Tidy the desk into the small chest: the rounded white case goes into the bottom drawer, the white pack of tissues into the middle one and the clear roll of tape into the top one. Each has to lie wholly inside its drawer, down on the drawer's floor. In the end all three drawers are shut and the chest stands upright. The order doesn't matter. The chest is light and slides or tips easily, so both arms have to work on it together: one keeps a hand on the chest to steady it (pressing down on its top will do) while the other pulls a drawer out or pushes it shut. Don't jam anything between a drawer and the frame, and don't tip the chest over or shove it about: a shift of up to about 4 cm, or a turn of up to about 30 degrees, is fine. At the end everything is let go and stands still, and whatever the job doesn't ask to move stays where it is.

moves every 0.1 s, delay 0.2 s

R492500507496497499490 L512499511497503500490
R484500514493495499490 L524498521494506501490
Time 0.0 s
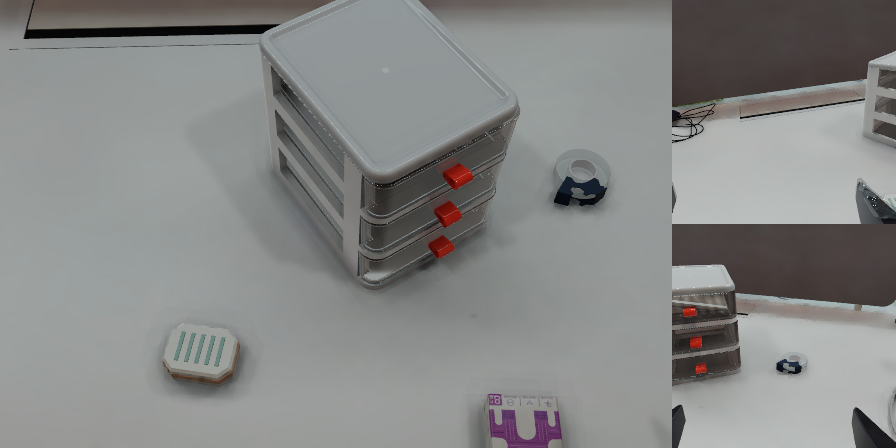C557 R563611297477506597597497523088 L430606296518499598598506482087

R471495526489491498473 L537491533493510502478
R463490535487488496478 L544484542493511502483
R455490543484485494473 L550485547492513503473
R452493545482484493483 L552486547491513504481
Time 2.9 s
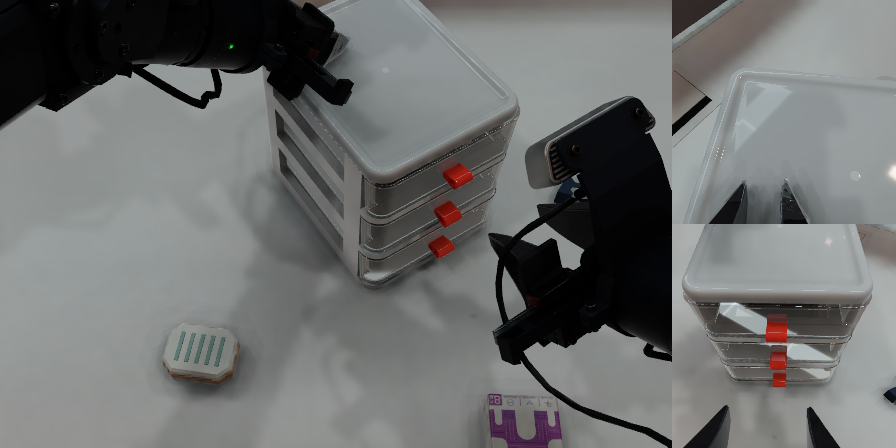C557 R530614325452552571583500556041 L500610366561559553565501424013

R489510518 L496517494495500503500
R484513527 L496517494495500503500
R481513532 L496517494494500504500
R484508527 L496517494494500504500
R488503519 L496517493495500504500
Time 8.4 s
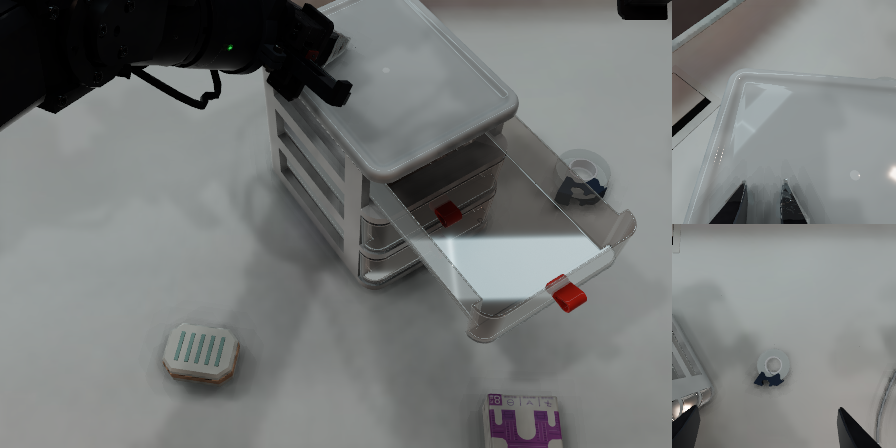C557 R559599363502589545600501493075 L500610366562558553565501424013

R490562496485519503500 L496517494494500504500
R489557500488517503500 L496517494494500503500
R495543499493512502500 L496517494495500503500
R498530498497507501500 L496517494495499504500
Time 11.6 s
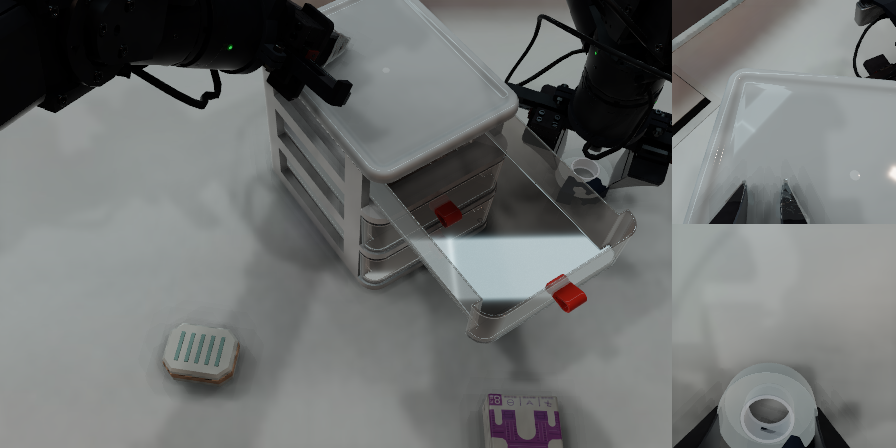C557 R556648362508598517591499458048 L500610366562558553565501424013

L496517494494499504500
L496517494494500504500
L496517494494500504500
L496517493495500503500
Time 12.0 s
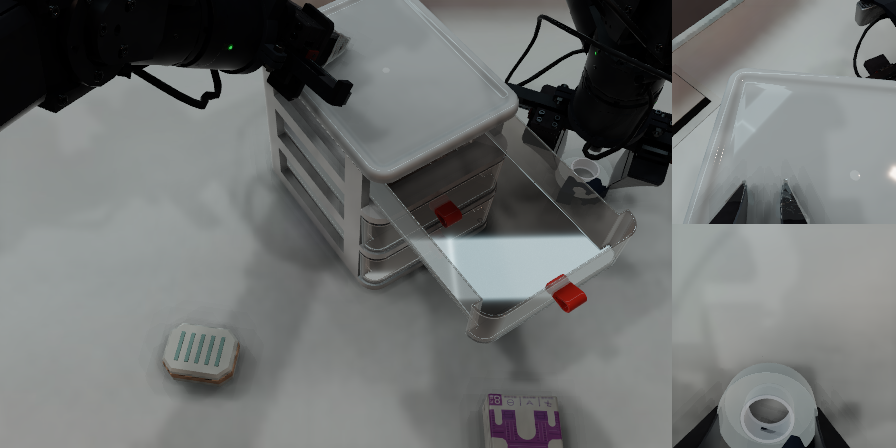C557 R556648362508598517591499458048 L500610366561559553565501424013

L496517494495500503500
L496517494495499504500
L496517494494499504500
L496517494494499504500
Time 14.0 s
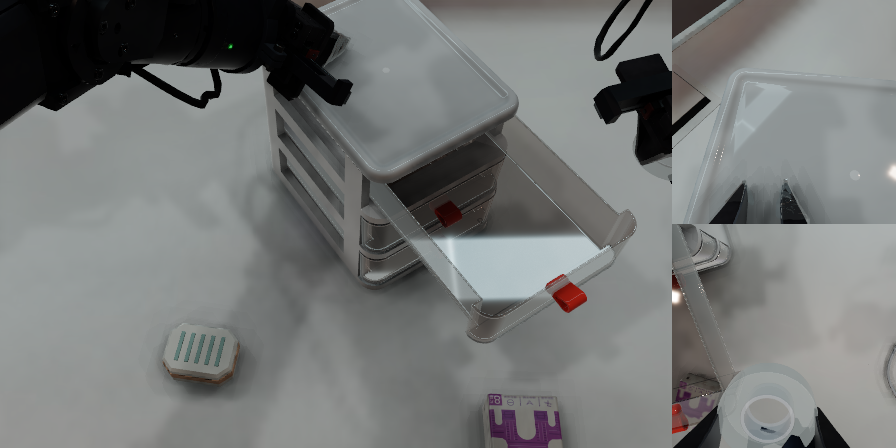C557 R548603332494598516593500536048 L500610366561558553565501424013

R452518499500486501490 L496517494494500504500
R464525500500489501490 L496517494494500504500
R482528501501495501490 L496517494494499504500
R492527502 L496517494495499504500
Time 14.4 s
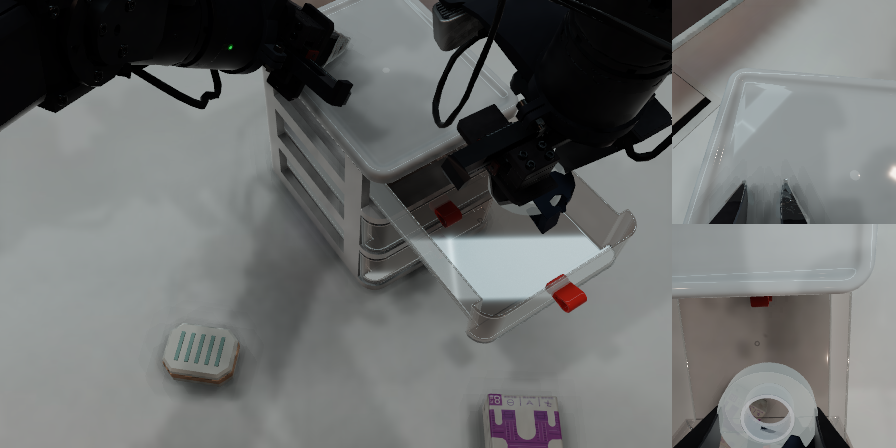C557 R529610330491599514584501554048 L500610366561558553565501424013

R497518502 L496517494495499503500
R497508503502499502490 L496517494495499503500
R497501503502499502514 L496517494494500504500
R498499501501500501514 L496517494494500504500
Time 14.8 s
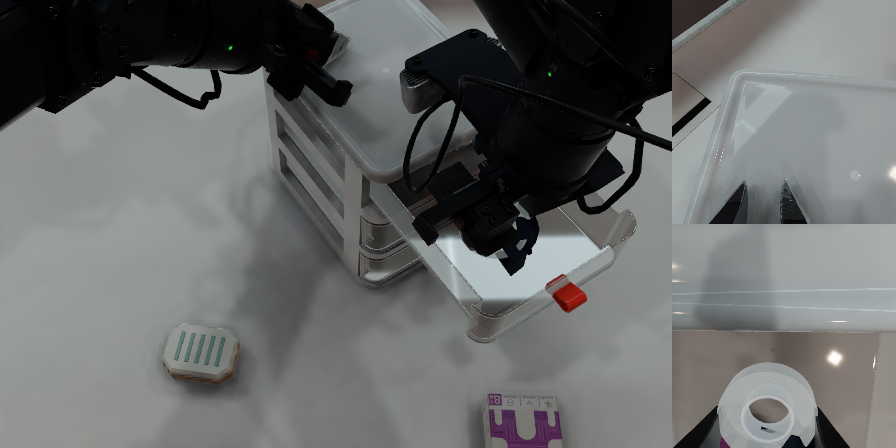C557 R528620330491599513584500555048 L500610366562558553565501424013

R499499500500500501512 L496517494494500504500
R499497500 L496517494495500504500
R499497500 L496517494495500504500
R499497500 L496517494495499503500
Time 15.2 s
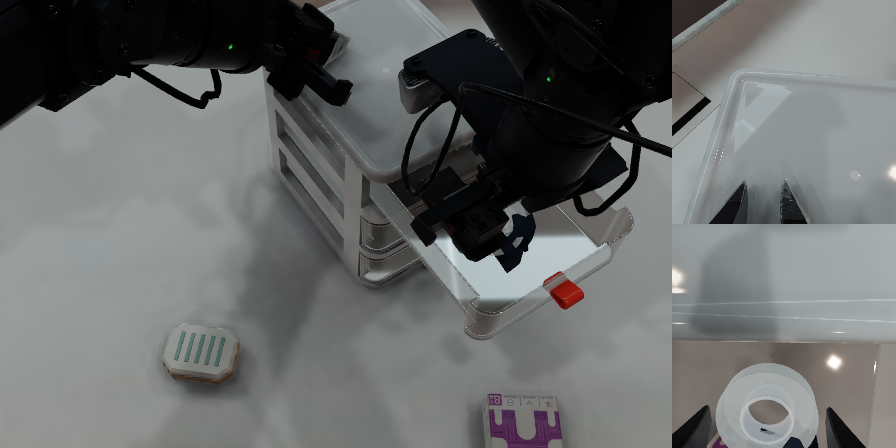C557 R527621330490598514584500555061 L500610366561558553565501424013

R499497500 L496517494494499503500
R499498499 L496517494494499504500
L496517494494500504500
L496517494494500504500
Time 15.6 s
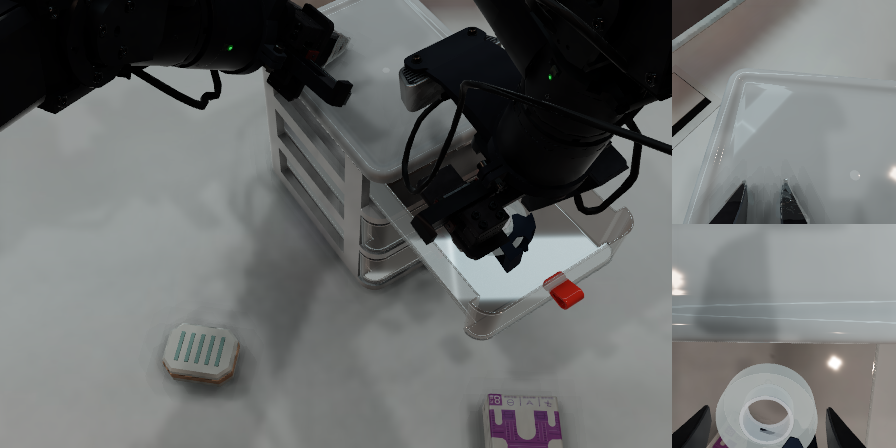C557 R527620330490598514584501555061 L500610366561558553565501424013

L496517494495500504500
L496517494495500503500
L496517494495500503500
L496517494495499504500
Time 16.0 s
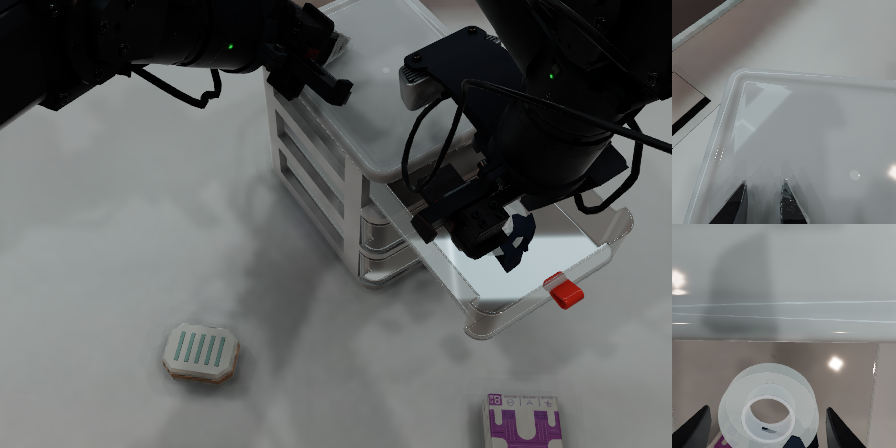C557 R527620330489598515584501555061 L500610366561558553565501424013

L496517494494499504500
L496517494494499504500
R500488500 L496517494494499504500
R500476500 L496517494495499504500
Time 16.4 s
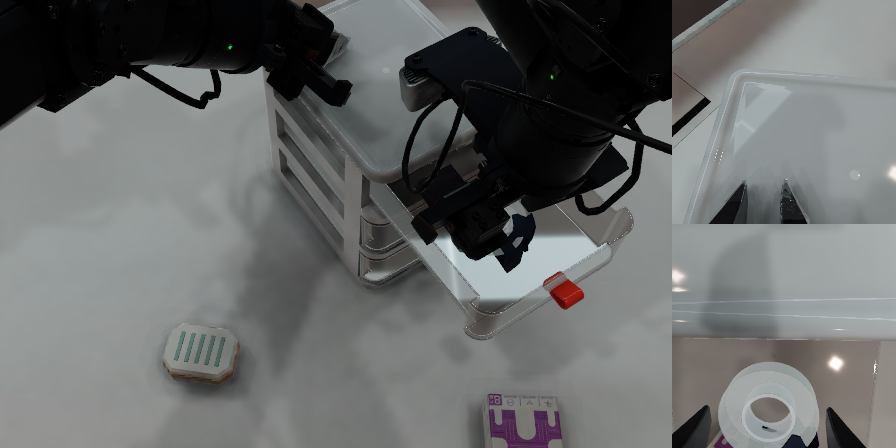C557 R527620330489598514584501555061 L500610366562558553565501424013

R507468488504500502495 L496517494495499503500
R515470474507500504495 L496517494494499504500
R523477462512500507489 L496517494494499504500
R525485460517499510492 L496517494494499504500
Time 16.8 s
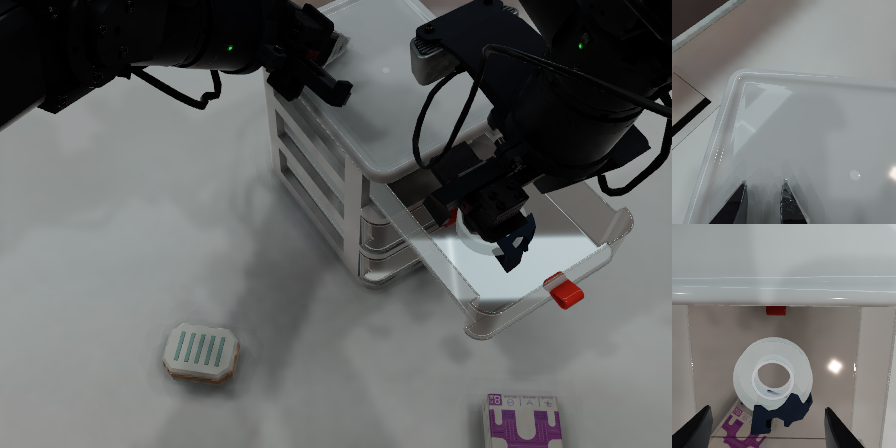C557 R530610325487598518584501555057 L500610366562558553565501424013

R524500462520499512488 L496517494494500503500
R521507468522499513491 L496517494494500503500
R505520494519499511495 L496517494494500504500
R491531517516499509500 L495517494495499504500
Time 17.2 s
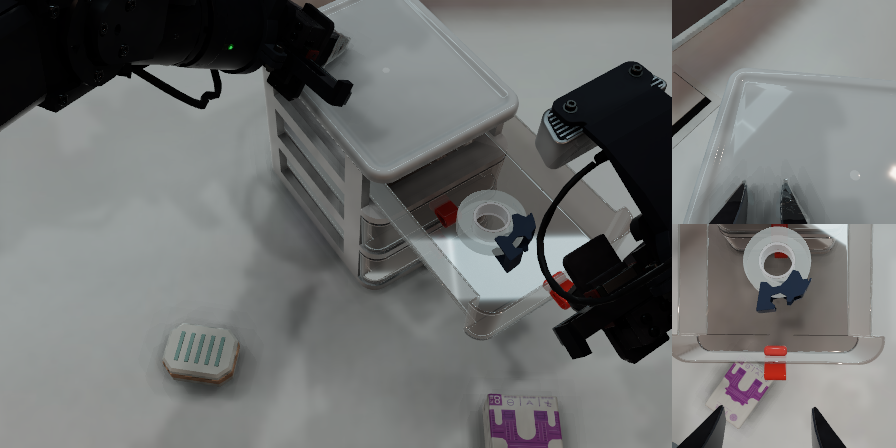C557 R542609307474589538584502554041 L500610366561558553565501424013

R483525531510500505500 L495517494495499504500
R482509533506500503500 L496517494495500503500
R479500537504500501500 L496517494494500503500
R478499539 L496517494494500504500
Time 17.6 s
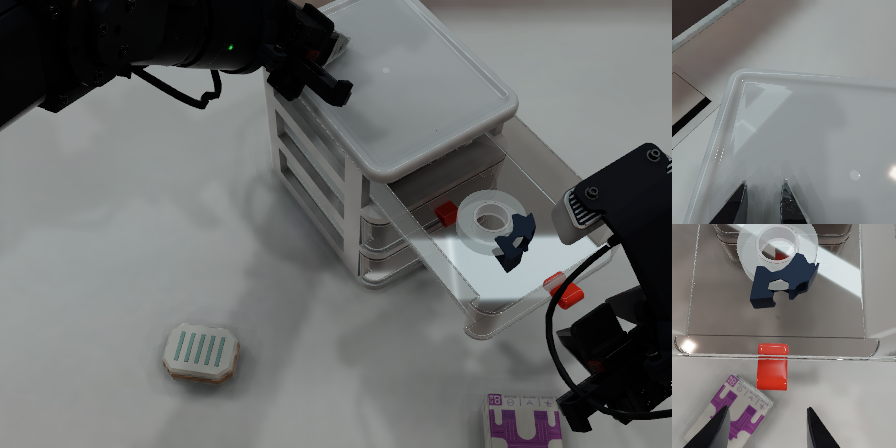C557 R538618312467581548583501556041 L500610366561558553565501424013

R477499541 L496517494494499504500
R476498543 L496517494495499504500
R478498540 L496517494495499503500
R480498535 L496517494494499503500
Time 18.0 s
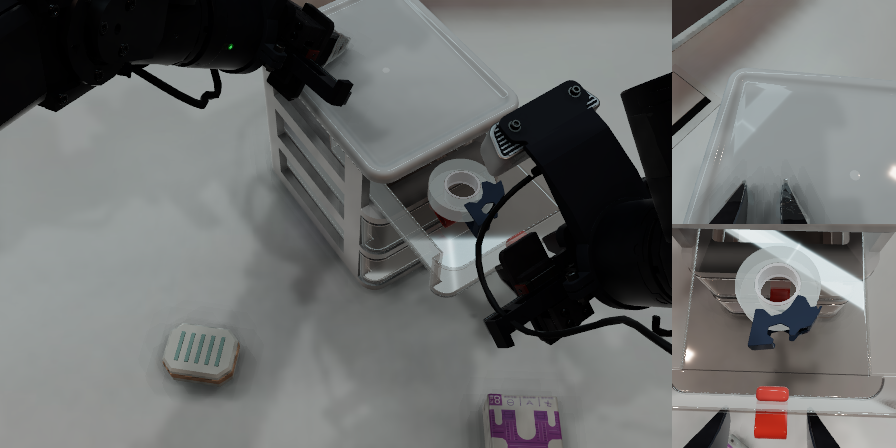C557 R529619326467582547583501556041 L500610366561558553565501424013

R485499527 L496517494494500504500
R489499521 L496517494494500504500
R490499518 L496517494494500504500
R491499518 L496517494495500504500
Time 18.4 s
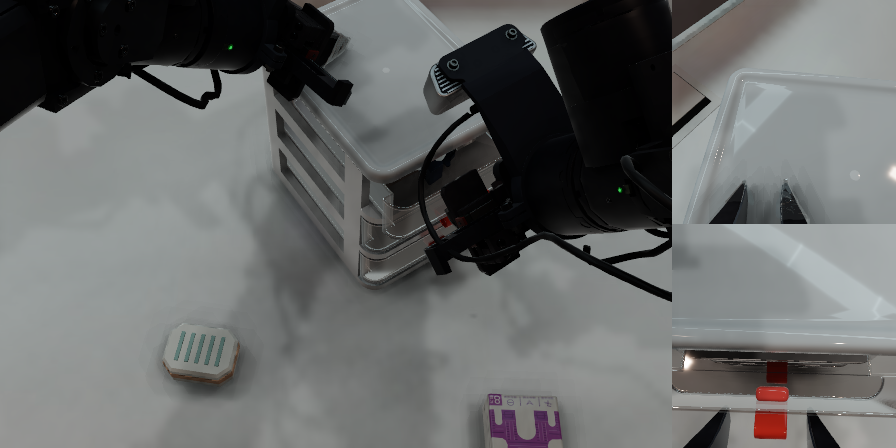C557 R523619335467581548583501556041 L500610366561558553565501424013

R494500512 L496517494495500503500
R497500507 L496517494495499503500
R498499504 L496517494495499504500
R498499504 L496517494494499504500
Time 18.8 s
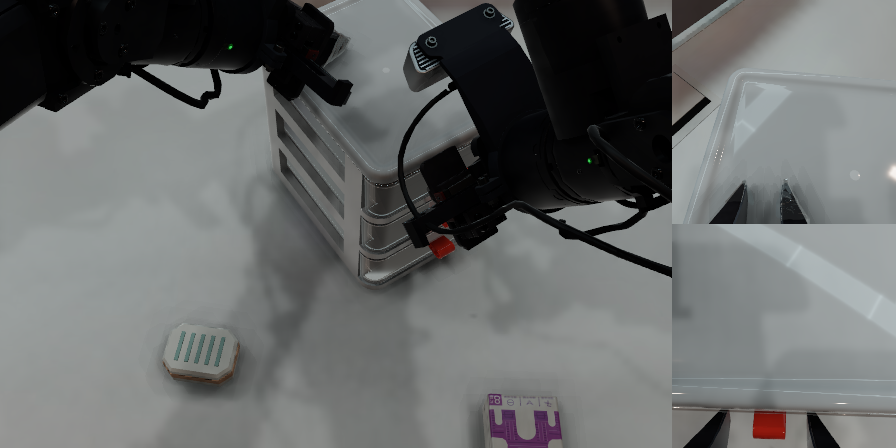C557 R521619339467581548583500556041 L500610366562558553565501424013

R498500504 L496517494494499504500
R498500504 L496517494494500504500
R499500503 L496517494494500504500
R499499503 L496517494495500503500
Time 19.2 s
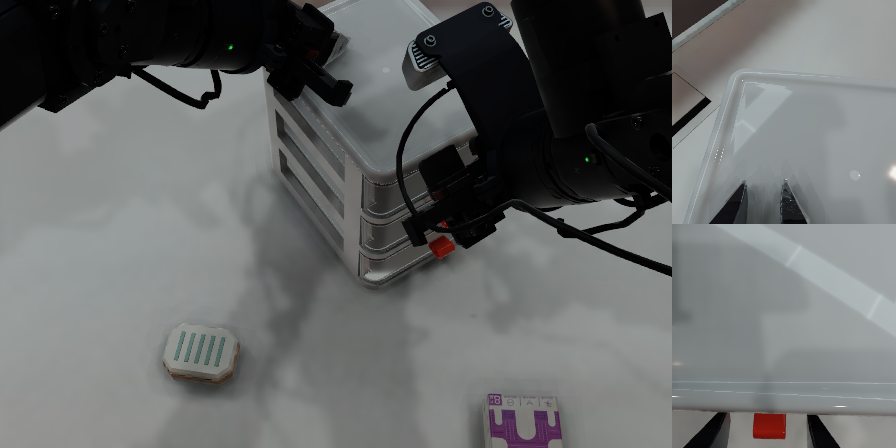C557 R521619339467581548583500556041 L500610366561558553565501424013

R499499503 L496517494495499503500
R499499502 L496517494495499504500
R499499501 L496517493494500504500
R499498502 L496517493494500504500
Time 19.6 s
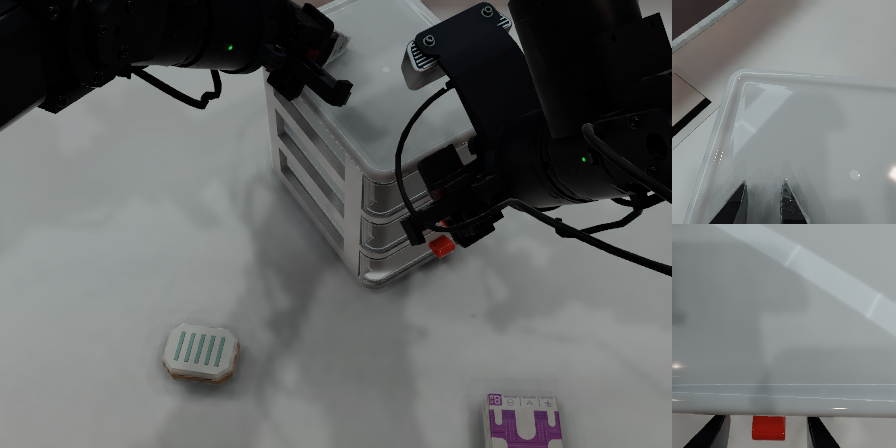C557 R521619339467581548583500556041 L500610366562558553565501424013

R503501495502500502500 L496517494494500504500
R508503487503500502500 L496516494495500504500
R508515486509500506500 L496517494495500503500
R507527489514500509500 L496517493494500503500
R501529498516500510500 L496517493494499504500
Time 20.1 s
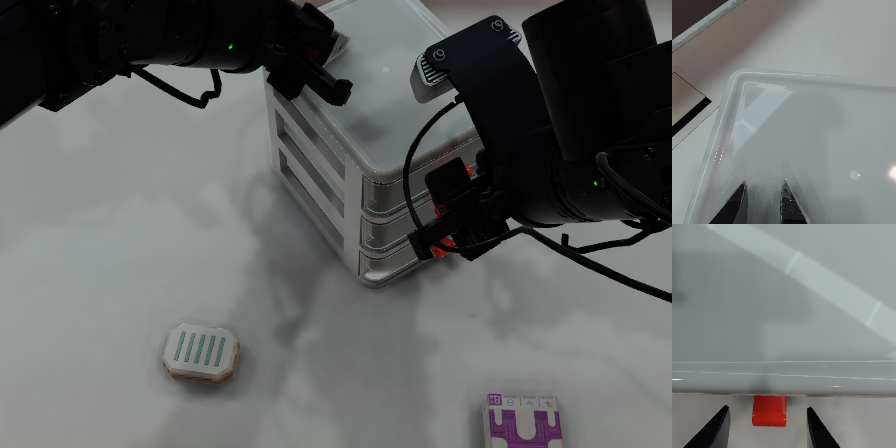C557 R523622336464577553583500555041 L500610366561558553565501424013

R497521505516500510500 L496517493494499504500
R493507512511500507500 L496517494494499504500
R493503513504500503500 L496517494494499504500
R496501507 L496517494495499503500
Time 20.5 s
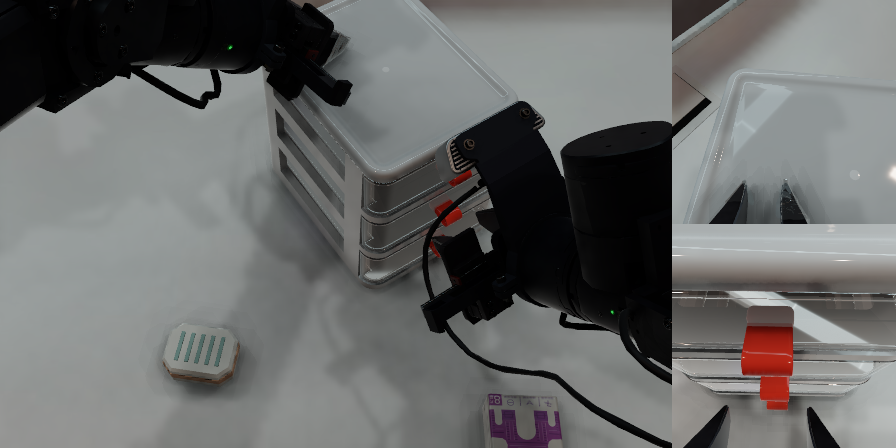C557 R523631336457563565583500556041 L500610366562558553565501424013

R499502501 L496516494495500503500
R501504497498500499460 L496517493494500504500
R502504497498500499460 L496517493494500504500
R502504497498500499475 L496517494494500504500
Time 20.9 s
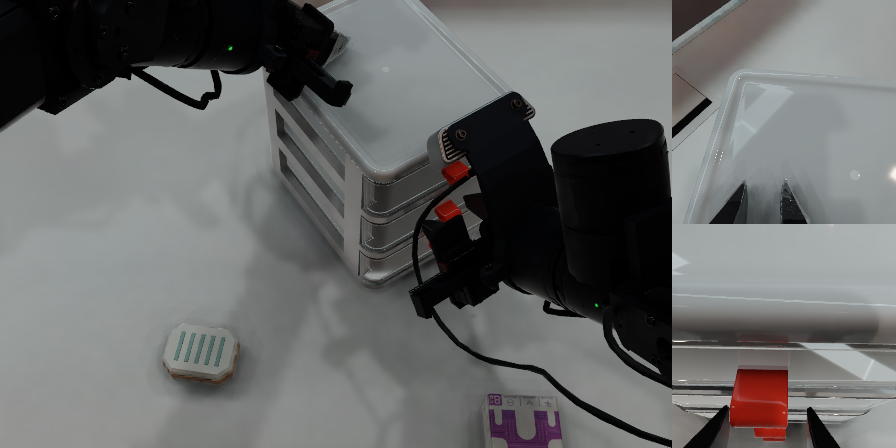C557 R521631339455560567583500556033 L500610366561558554565501424013

R501504496498500500486 L496516494494500503500
R501504496498500500486 L496516494495500503500
R501504497498500500486 L496517494495499504500
R506504488 L496517494494499504500
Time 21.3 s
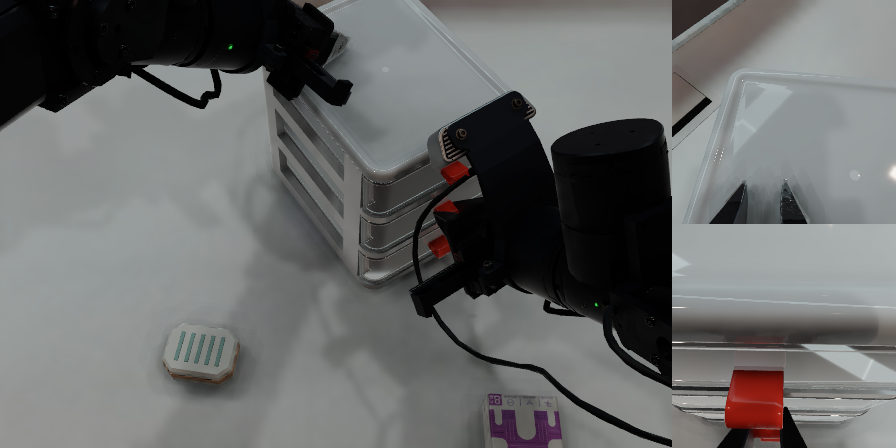C557 R521631339456560567583500555015 L500610366561558553565501424013

R511504480 L496517493494500504500
R516503472 L496517493494500504500
R519503467 L496517494494500503500
R520503464 L496517494495500503500
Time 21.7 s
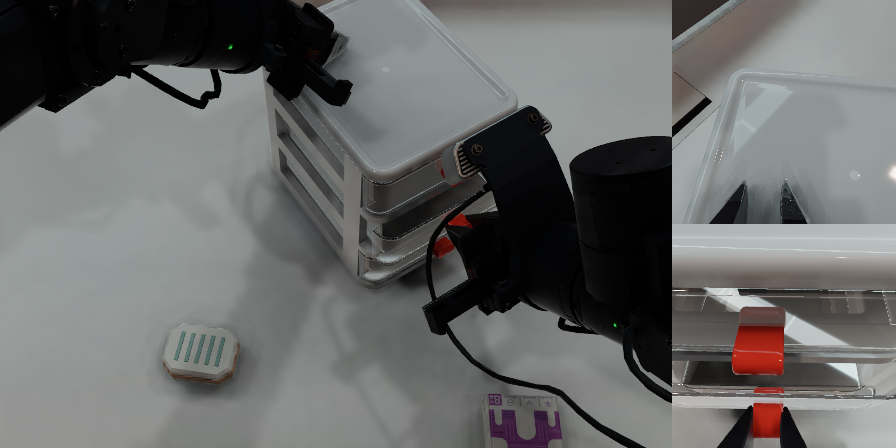C557 R525631334456560567584500555015 L500610366561558553565501424013

R520503465 L496516494495499503500
R520502465 L496517494494499504500
R519502465 L496517493494500504500
R516502471 L496517493494500504500
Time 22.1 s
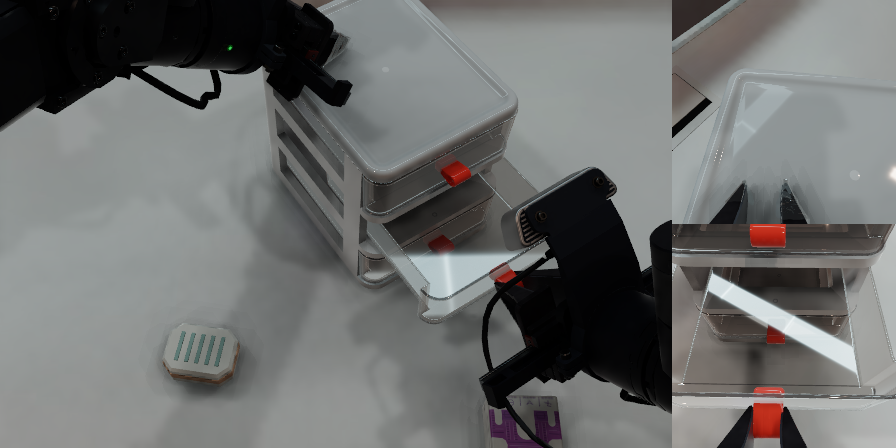C557 R532631322456560567584500555015 L500610366562558553565501424013

R513502476 L496517494494500504500
R506502486 L496517494494500503500
R501502494 L496517494495500503500
R500501499499499500522 L496517494495499504500
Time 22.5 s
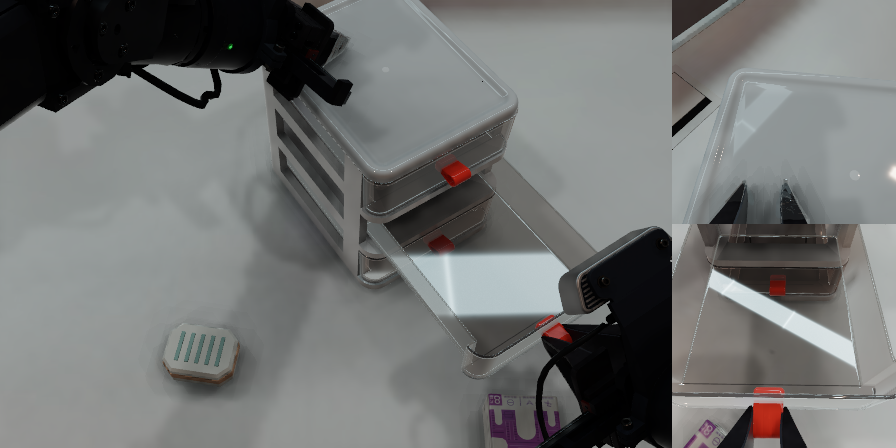C557 R539631312456560567584500555015 L500610366561558553565501424013

R500501499499499500522 L496517493494499504500
R500501499499499500517 L496517493494499504500
L496517494494499504500
R500498502 L496517494495499504500
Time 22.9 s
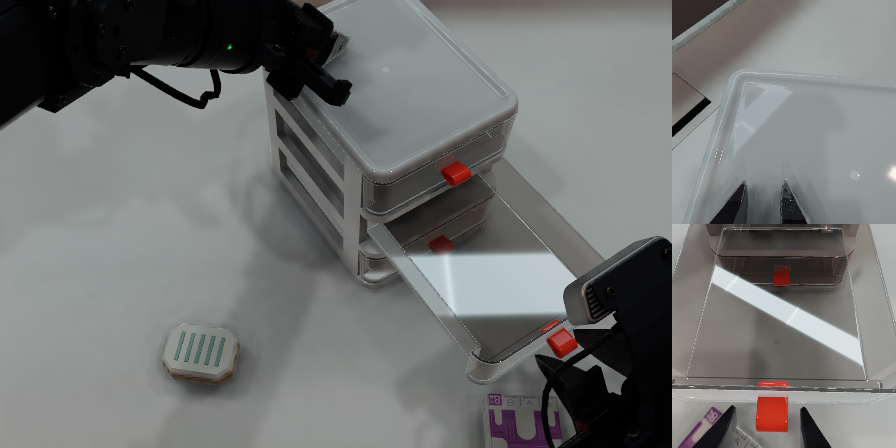C557 R539632311455561565583502556036 L500610366562558553565501424013

R500498502 L496517494495499504500
R500499502 L496517494494499504500
L496517493494499504500
L496517493494500504500
L496517494494500504500
L496517494494500503500
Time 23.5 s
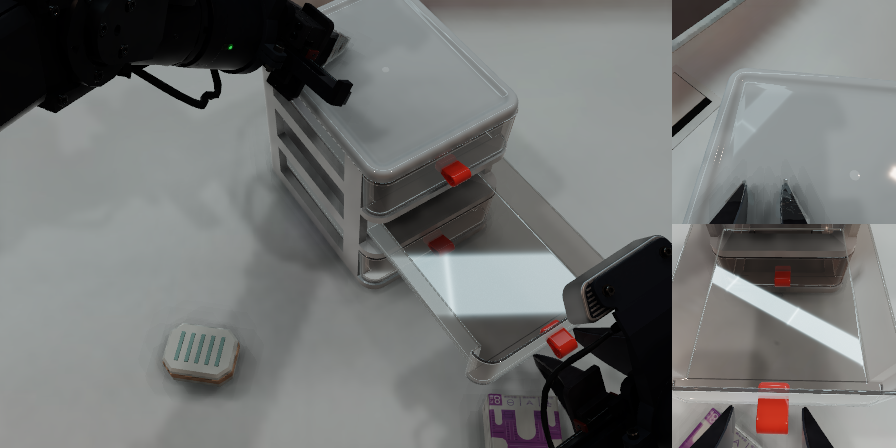C557 R539631311455561565583502556036 L500610366561558553565501424013

L496517494495500503500
L496517493495499504500
L496517493494499504500
L496517494494499504500
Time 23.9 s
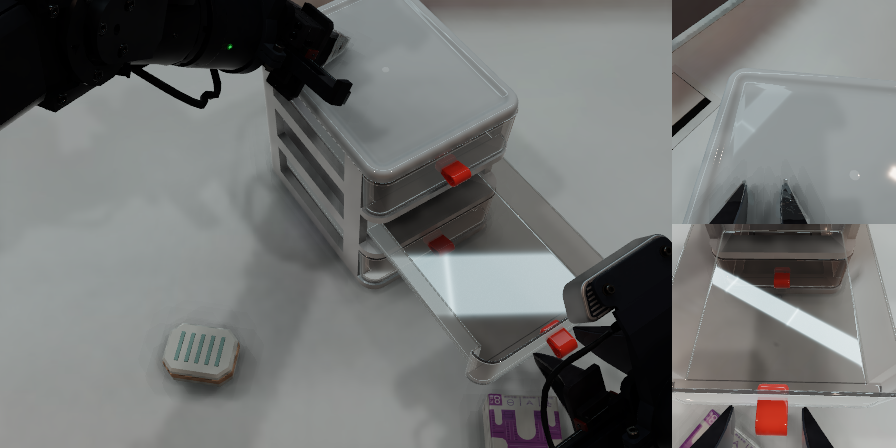C557 R539631311455561565583501556036 L500610366562558553565501424013

L496517494494499504500
L496516494495500503500
L496517494495500503500
R504494492500501499500 L496517493494500504500
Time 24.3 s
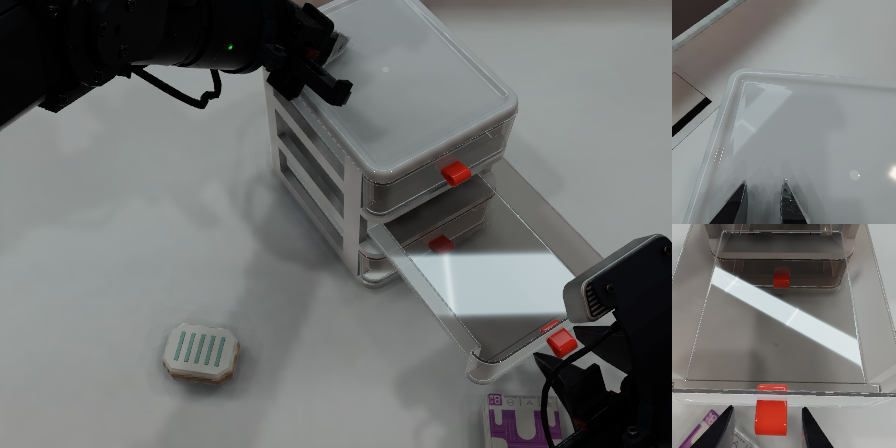C557 R539631311455561566583501556036 L500610366561558553565501424013

R507489485500502499500 L496517493494499504500
R501486477494513497524 L496517494494499504500
R493488471487524495524 L496516494495499504500
R489495470483532496528 L496517494494500504500
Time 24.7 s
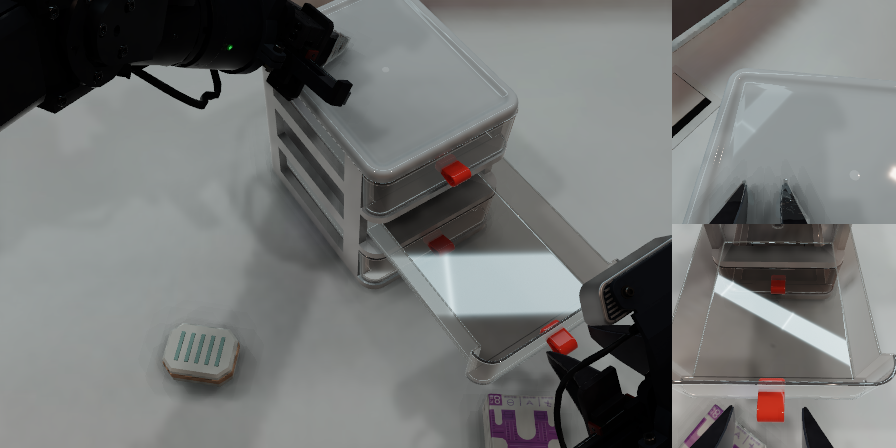C557 R539627307459561568585499552046 L500610366562558553565501424013

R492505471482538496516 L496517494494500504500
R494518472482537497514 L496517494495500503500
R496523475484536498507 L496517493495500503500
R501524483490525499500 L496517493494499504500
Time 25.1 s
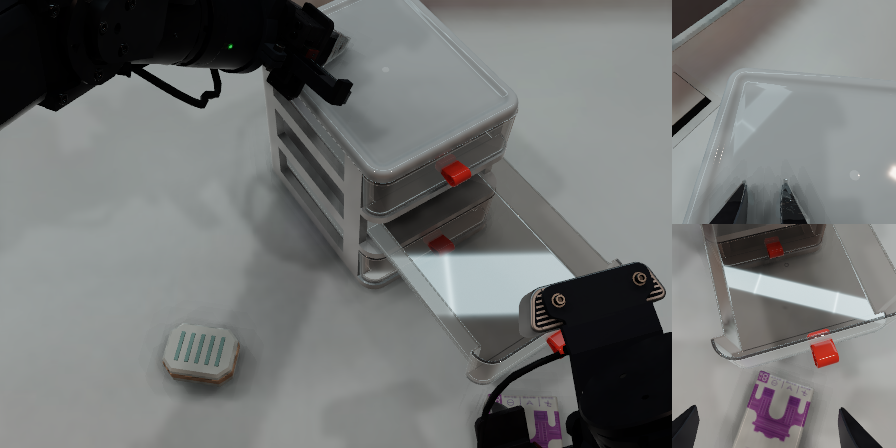C557 R532626297489577563598500518076 L500610366561558553565501424013

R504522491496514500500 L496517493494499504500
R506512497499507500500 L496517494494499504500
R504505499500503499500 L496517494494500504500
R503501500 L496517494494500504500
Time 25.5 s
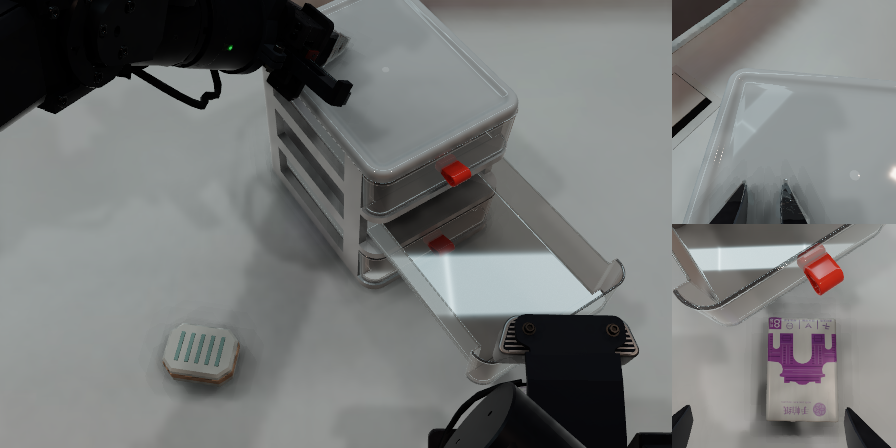C557 R532633293502582557600499497080 L500610366561558553565501424013

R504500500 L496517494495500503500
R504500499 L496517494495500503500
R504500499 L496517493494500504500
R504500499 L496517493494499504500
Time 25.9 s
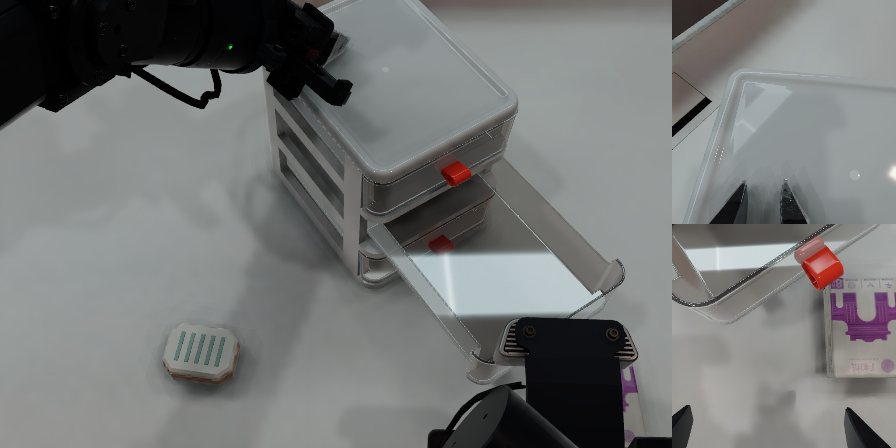C557 R532633293503582557600500496080 L500610366562558553565501424013

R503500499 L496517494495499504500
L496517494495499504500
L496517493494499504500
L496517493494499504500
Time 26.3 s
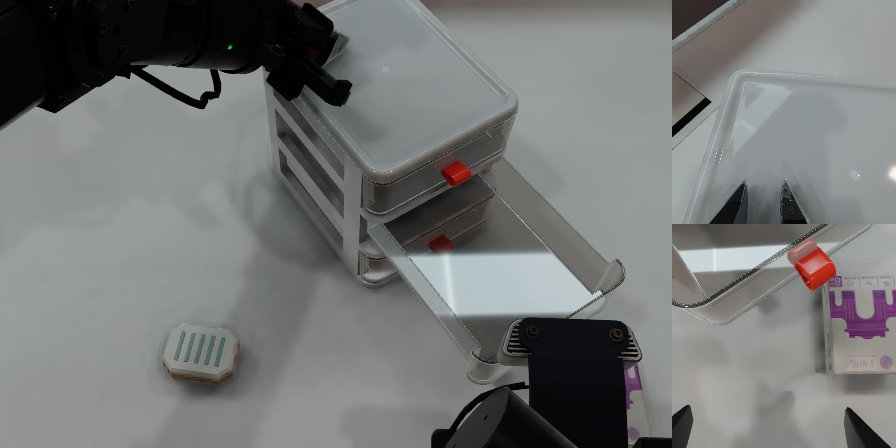C557 R532633293504582557600499495080 L500610366562558553565501424013

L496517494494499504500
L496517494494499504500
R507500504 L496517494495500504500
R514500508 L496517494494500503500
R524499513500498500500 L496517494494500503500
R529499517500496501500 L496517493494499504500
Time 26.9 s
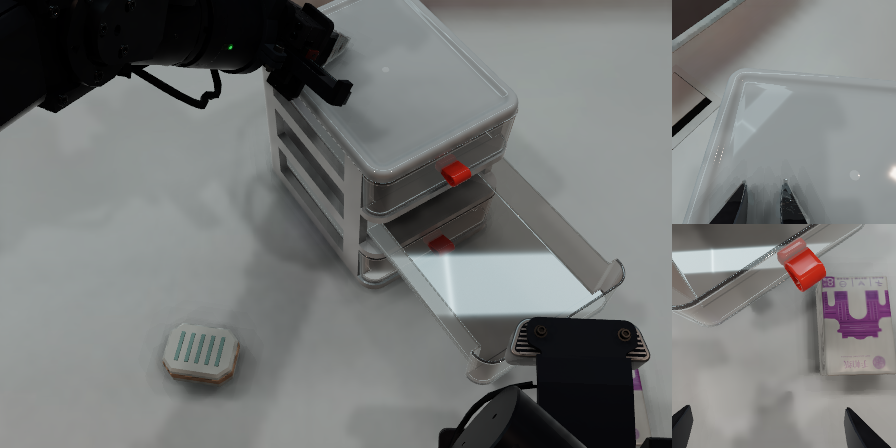C557 R535633294505582557600498494080 L500610366561558553565501424013

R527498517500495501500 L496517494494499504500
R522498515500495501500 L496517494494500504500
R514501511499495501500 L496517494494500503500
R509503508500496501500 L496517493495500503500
